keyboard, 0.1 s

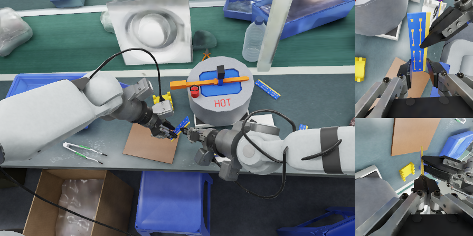R -71 702 312, -63 59 51, -73 -66 -14, 3. L -103 721 311, 42 91 2, 30 -12 -95, 25. Camera 850, -11 89 45, 99 12 0

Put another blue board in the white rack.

R> a1 r1 x3 L> r1 w1 z21
